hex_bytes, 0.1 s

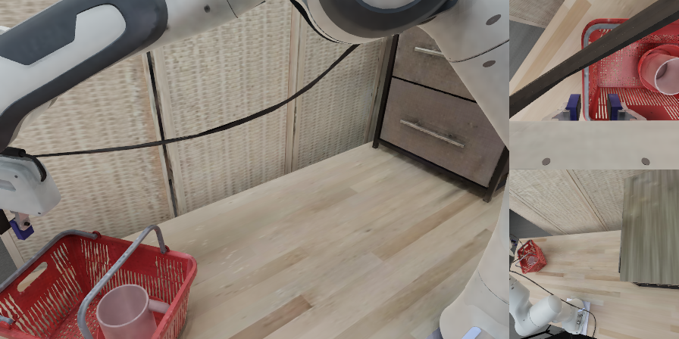R -366 338 388, 0 100 1, 96 0 -28, 32. Camera 566, -1 53 85, 100 2 0

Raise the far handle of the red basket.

8018088E08008008009A5
